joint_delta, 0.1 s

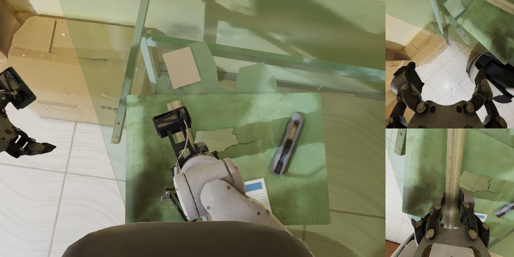R joints -73 -82 45 -103 -87 25 83, 349 -3 51, 36 14 -92, 38 -92 1, 30. L joints 87 -41 -89 -104 40 -37 -55, 400 305 135, 40 -44 -81, -74 -67 0, 120. Camera 184 -10 1047, 22 0 -97, 2 -100 0

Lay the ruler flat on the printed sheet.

R412601538376511511499470 L500500500500500500500501
